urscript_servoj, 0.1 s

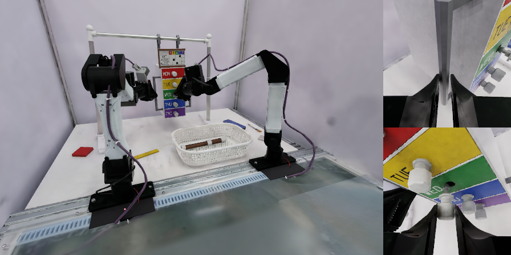R joints 51 95 65 18 43 45, 387 15 241, 98 12 -16, 1 -81 -59, 21. L joints -11 94 53 42 35 -1, 450 119 235, 69 -72 2, -72 -69 1, 12. Camera -499 243 456, 86 -30 -40, -33 -94 0
servoj([0.8913, 1.6641, 1.1380, 0.3145, 0.7524, 0.7852]) # right
rq_move(194) # right
servoj([-0.1945, 1.6387, 0.9305, 0.7349, 0.6139, -0.0142]) # left
rq_move(220) # left

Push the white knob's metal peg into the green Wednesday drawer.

servoj([0.8879, 1.6304, 1.0982, 0.2857, 0.7319, 0.7783]) # right
rq_move(255) # right
servoj([-0.1958, 1.6395, 0.9306, 0.7347, 0.6119, 0.0092]) # left
rq_move(255) # left
